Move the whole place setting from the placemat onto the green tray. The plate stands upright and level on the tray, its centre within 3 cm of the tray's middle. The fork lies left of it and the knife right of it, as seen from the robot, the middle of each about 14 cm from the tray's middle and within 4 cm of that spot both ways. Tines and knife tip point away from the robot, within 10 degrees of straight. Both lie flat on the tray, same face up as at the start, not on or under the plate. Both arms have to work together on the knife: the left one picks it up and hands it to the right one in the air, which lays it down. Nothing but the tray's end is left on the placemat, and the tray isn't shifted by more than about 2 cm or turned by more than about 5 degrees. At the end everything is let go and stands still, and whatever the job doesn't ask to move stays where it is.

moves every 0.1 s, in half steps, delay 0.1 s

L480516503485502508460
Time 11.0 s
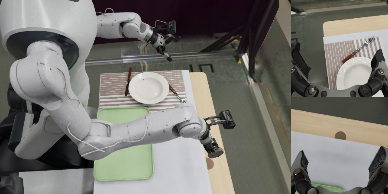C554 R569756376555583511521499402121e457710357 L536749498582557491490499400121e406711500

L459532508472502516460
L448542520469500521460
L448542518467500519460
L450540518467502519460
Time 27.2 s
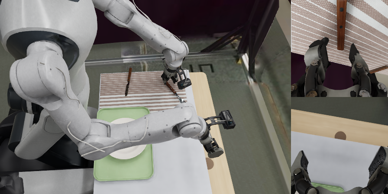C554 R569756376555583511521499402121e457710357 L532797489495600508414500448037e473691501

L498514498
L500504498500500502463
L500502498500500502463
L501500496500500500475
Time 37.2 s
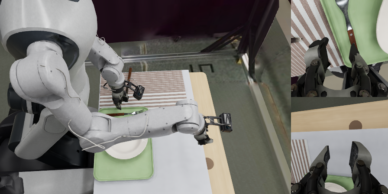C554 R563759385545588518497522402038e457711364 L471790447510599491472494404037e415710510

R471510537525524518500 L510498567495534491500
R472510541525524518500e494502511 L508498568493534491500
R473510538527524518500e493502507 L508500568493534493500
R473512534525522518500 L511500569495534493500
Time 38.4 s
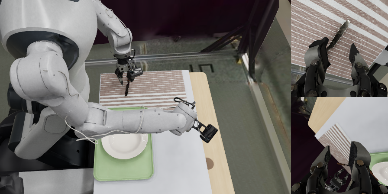C554 R546764407528584547438553442037e452714376 L476789483508593465412491454037e418688545

R491504509505504505500 L511500569495534493500
L510498567493534491500
L511500569493534493500
L507500547497520496500
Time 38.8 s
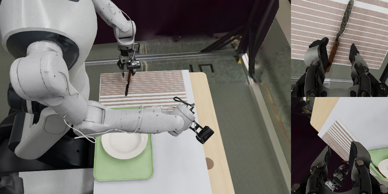C554 R545765409527583550434553447037e450714378 L478789495504590457402494479037e421682550

L508500539499516496500
L503498536495522495500
L507500545497520496500
L505500530500510498500
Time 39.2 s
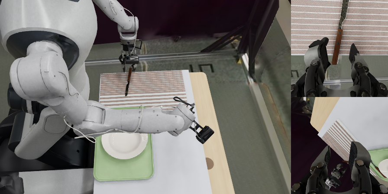C554 R545765409527583550434553447037e450714378 L479789502500589454400497494037e424680552

L503498522500510498500e520484509
L501498522498512498500e522482509
L506498527500510498500
L505500521500508498500
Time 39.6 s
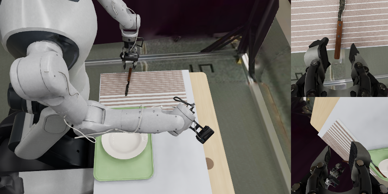C554 R545765409527583550434553447037e450714378 L480789506497588453400498502037e427677553

L503500518500508498500
L501500518500508498500
L501498518498508498500
L503498518498506500500e517486505
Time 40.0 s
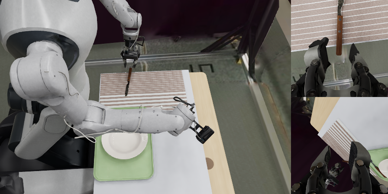C554 R545765409527583550434553447037e450714378 L480789509496588452400500509037e429677553

L502498512e515488506
L503498508
hold
hold
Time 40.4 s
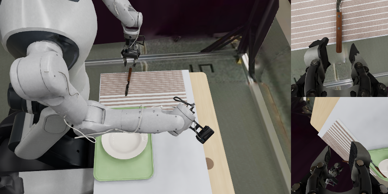C554 R545765409527583550434553447037e450714378 L480789511495587452401500511038e431676553

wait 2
L501520504
L501542506500502498500
L500554502
L500552500
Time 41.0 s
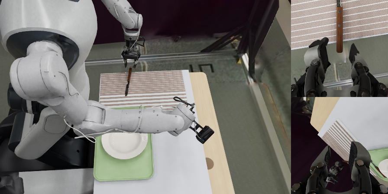C554 R545765409526583550434553447037e450714378 L481794512495587452401501511037e432678552

L502534500
L500518498
L502508498500502500462
L502504498500502500462
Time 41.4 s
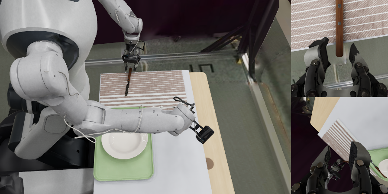C554 R545765409526583550434553447037e450714378 L481800512495587452401500512026e435682549

L501500496500500500475
L500500498500500500486
L500500498500500500486
L500500498500500500486
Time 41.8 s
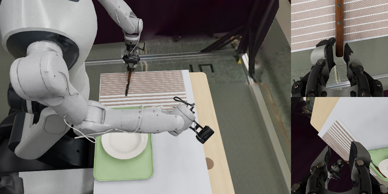C554 R545765409526583550434553447037e450714378 L481800512495588452401500512015e435682549

L501486508
L501470518
L503448522
L502432514e491446534
L503454504e497462523
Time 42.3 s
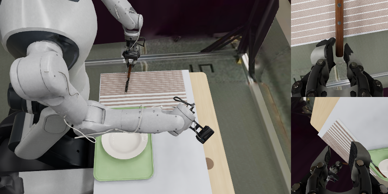C554 R545765409526583550434553447037e450714378 L481791514495587452401500511015e433677552

L501484504
hold
hold
hold
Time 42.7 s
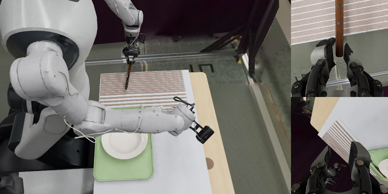C554 R545765409526583550434553447037e450714378 L481789515495588452401501512015e433674554

L516496475501494496490
L533494450501488492490
L542490433498488488490
L540490433498488488490
L540490433498486488490
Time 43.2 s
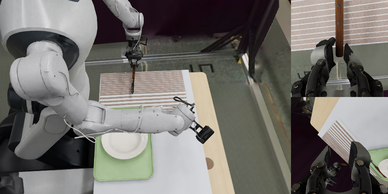C554 R545765409526583550434553447037e450714378 L488788507504588453400506504015e432676553

L540490433500486488490
L540490433500486488490
L540490431498486488490
L540490433498486488490
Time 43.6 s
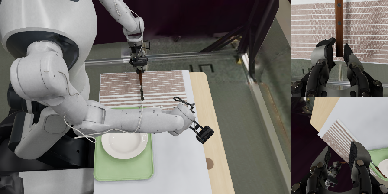C554 R545765409526583550434553447037e450714378 L496786494516588455401515494015e432680551

L540490433498486488490
L540488433498486488490
L540490433500488488490
L540490431500488488490
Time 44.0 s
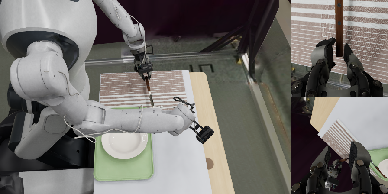C554 R545765409526583550434553447037e450714378 L504785482528586458404523484015e433686546

L542490431498486488490
L540488433498486488490
L541490435500486488490
L541490435500486488490
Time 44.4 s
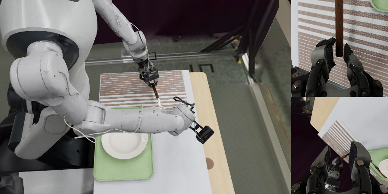C554 R545765409526583550434553447037e450714378 L514783468541583462409532474015e436693538

L540490433498486488490
L543490437500486488490
L541490435500486490490
L541490435500486490490
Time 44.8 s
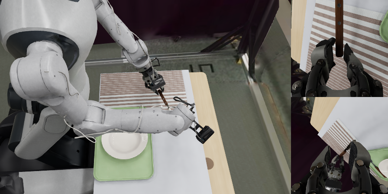C554 R545765409526583550434553447037e450714378 L521781458550580467415539466015e439699530

L541490435500488488490
L541492435500488488490
L541492437500486488490e513526427
L541490435500486488490e515522425
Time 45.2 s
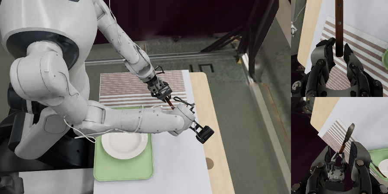C554 R545765409526583550434553447037e450714378 L529779445559575472422546458015e443704518

L539492437498486490490
L534492446501488492490
L527494462501490494490
L515472451501492492490
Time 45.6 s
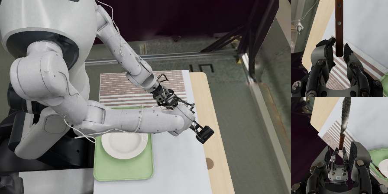C554 R545765409526583550434553447037e450714378 L537778434567571478429551451015e446707504

L509450440501490492490
L502460449497496494490
L502482475
hold
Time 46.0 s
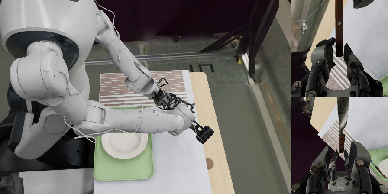C554 R545765409526583550434553447037e450714378 L538771425570568481434554448015e448708497

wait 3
R503512506
R506520511
R506522511
R505516509
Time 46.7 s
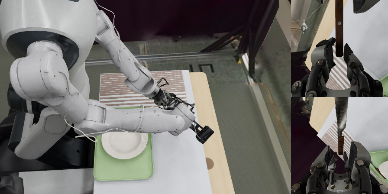C554 R545767410526583550434553447037e451714379 L538771426571568481434554448015e448708497

R505512505502502500500
R505510505
R505512505
R505508505
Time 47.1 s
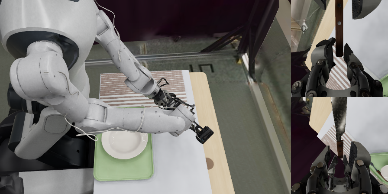C554 R546770412527582550433553448037e451713380 L538771426571568481434554448015e448708497

R505506503
R507506503
R504504501500502500463
R502502500500502500463
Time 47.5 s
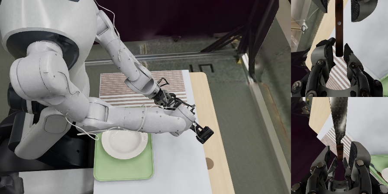C554 R546772413526582550433553448030e452713381 L538771426571568481434554448015e448708497

R502500498500500498476
R502500498500500498488
R502500498500500500488
R500500498500500500488
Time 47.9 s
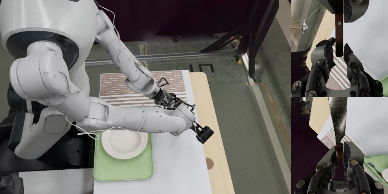C554 R547772413527582550433553448013e452713381 L538771426571568481434554448015e448708497

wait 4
L498500500500500500526
L498500500500500500526
L498500500500500500521
L500502502500498500505
hold
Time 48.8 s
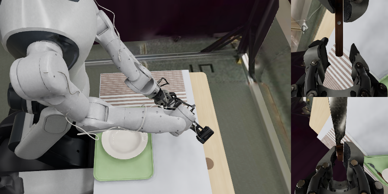C554 R547771413527582550433554448013e452713381 L538771426571568481434554448039e448708497

hold
hold
L478486515
L456474531
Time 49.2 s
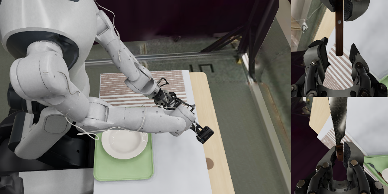C554 R547772413527582550433554448013e452713381 L537771426571568482434554448039e447708498

L447472538
R475506484494490503490 L454470541
R450512467489482508490 L460464544
R447516459487480508490 L470466543
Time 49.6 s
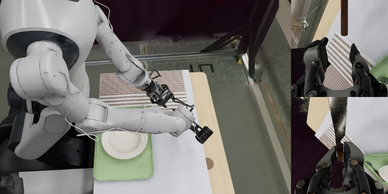C554 R543772411523584550435551444013e451713379 L528765434571568482435554447039e441708508

R447514459489480506490 L470464545
R443514458487478506490 L469462549
R445514460487480506490e482504438 L472466545
R445514460487480508490e485502431 L486482524
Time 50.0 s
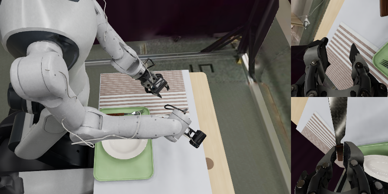C554 R531775403511588546443543430013e447715369 L522757444571568482435555447039e436706519

R440516452485476508490 L495494507
R447514458487480508490
R447514459489480508490
R441514458487476508490e491484414
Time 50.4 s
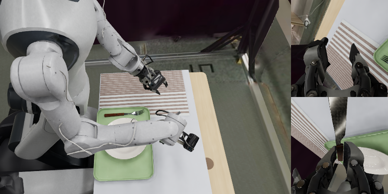C554 R521777396500592540451535420013e444715359 L521756445571568482435554447039e435705521

R444516454485478506490
R446516454485478506490
R441514456487478508490
R445514458487480508490
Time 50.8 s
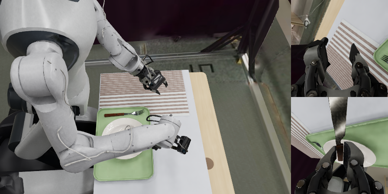C554 R510779388490594532462526411013e443711345 L521756445571568482435554448039e435705521

R445514456487478508490
R441514456487476508490
R445512458487478506490
R443512460489480508490
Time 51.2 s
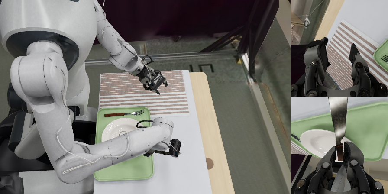C554 R499782380481596522475517404013e442707335 L521756445571568482435554448039e435705521

R441514458487478508490
R445514458487478508490e504468457
R443512460489478508490e506466459
R446512454487476506490
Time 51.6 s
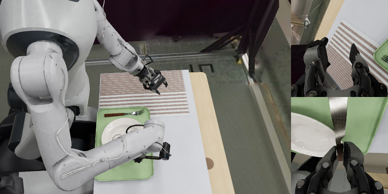C554 R485785372472595510491507401013e441701327 L521756445571568482435554448039e435705521

R451510459487478506490
R457524468491484505490
R462536475493486505490e512484486
R469536480495490505490e520484487
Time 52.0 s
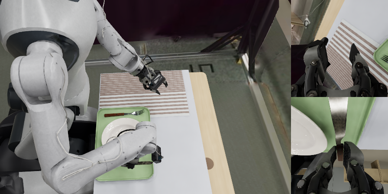C554 R478788366468595500503501400013e441698323 L521756445571568482435554448039e435705521

R489532483494494503490
R505530491
R504526501
R503522506e516496502
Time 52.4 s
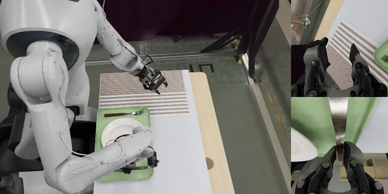C554 R475795363466594496506499400013e444697322 L521756445571568482435554448039e435705521

R503518504e520492499
R506514497
R507514495
R504512501
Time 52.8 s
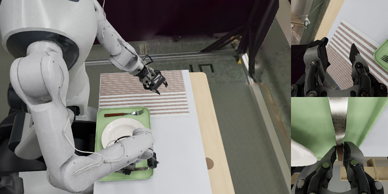C554 R475798363466594497506499400013e446697323 L521756445571568482435554448039e435705521

R503512504
R503510506e514494498
R503506504e514492496
R506502497
